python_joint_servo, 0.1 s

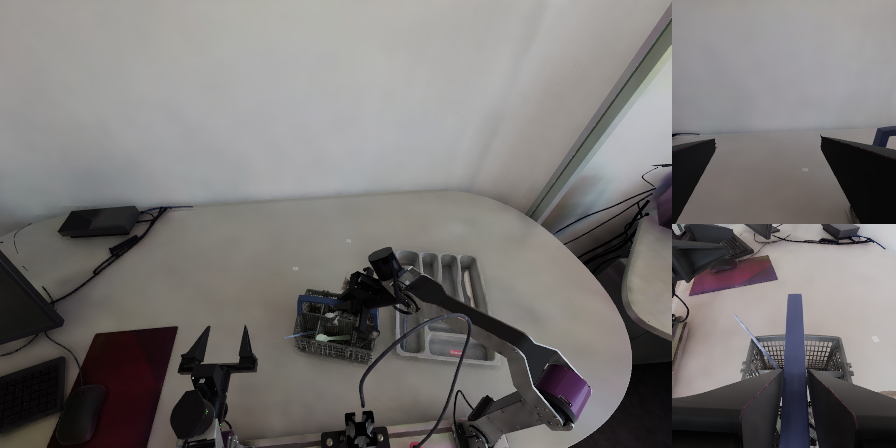R joints 36 88 65 -22 -29 -26, 286 12 210, 21 73 -65, 96 -28 0, 19. L joints 4 0 2 -1 8 0, 236 284 224, 100 -6 3, -6 -100 -2, 87. Camera -56 38 906, 66 -4 -75, -8 -100 -2
right.servo_j([0.635, 1.541, 1.126, -0.392, -0.513, -0.454])
right.gripper.move(0.019)
left.servo_j([0.072, 0.008, 0.035, -0.012, 0.143, 0.001])
left.gripper.move(0.087)

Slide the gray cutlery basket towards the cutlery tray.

right.servo_j([0.635, 1.542, 1.127, -0.393, -0.515, -0.453])
right.gripper.move(0.040)
